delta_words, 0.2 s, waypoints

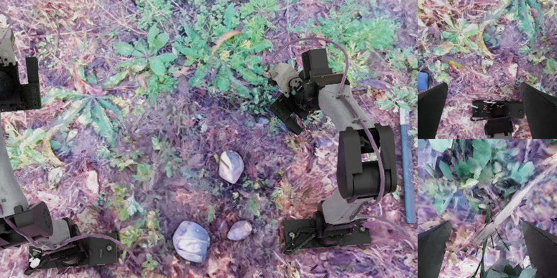R 237 1264 507, -25 95 21, 65 0 76, 87. L -397 984 425, -5 90 44, 100 1 10, 87. Camera 1472, 0 94 33, 100 0 0

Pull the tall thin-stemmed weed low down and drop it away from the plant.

R left 9 down 14 away 1 tipleft 1
